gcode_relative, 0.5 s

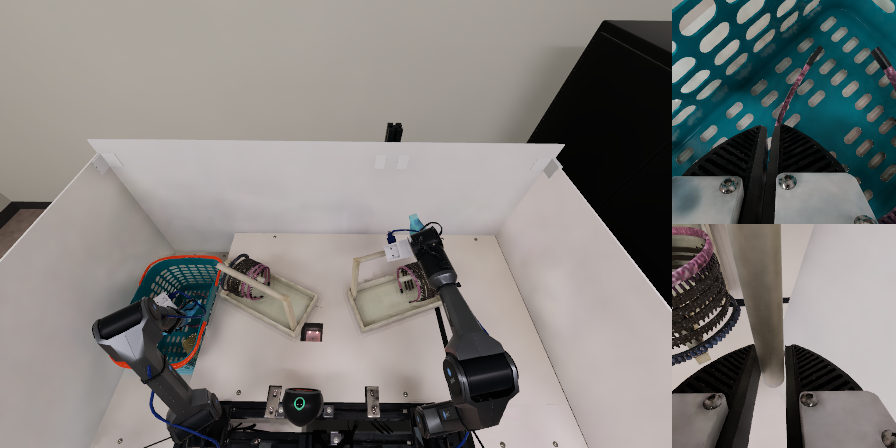R 429 -295 241, 57 -25 -78, 82 28 50, 17. L 306 521 -81, 34 36 -87, 72 -69 0, 3. Camera -61 -38 923, 64 0 -77, 1 -100 1

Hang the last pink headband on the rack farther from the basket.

T1 G91 G1 X0.0 Y0.0 Z0.0 A0.0 B0.0 C0.0 S0.0
T2 G91 G1 X0.2 Y-0.6 Z-0.5 A0.0 B0.0 C0.0 S0.0
